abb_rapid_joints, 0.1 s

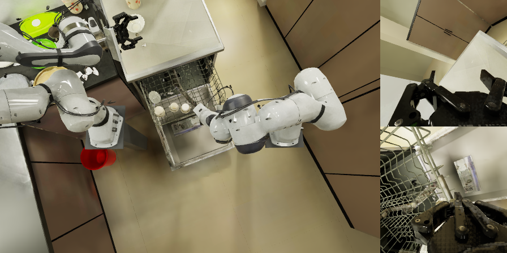R joints 112 69 -14 -128 24 200 -5, 86 -49 -242, 33 13 -93, -94 6 -33, 0. L joints -67 -50 53 -168 -128 164 56, 364 246 263, 52 -81 -28, -52 -4 -86, 88. Camera -254 28 1129, 18 -1 -98, -1 -100 0
T_ROB_R: MoveAbsJ [112.4,68.9,-14.3,-128.1,24.3,199.7,-5.4], vmax, fine, tool0;
T_ROB_R: g_MoveTo 0.0;
T_ROB_L: MoveAbsJ [-66.9,-49.7,53.0,-167.6,-127.8,163.8,55.7], vmax, fine, tool0;
T_ROB_L: g_MoveTo 87.8;

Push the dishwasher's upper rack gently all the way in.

T_ROB_R: MoveAbsJ [112.0,71.3,-16.7,-125.6,24.3,199.7,-6.0], vmax, fine, tool0;
T_ROB_R: g_MoveTo 0.4;
T_ROB_L: g_MoveTo 87.4;
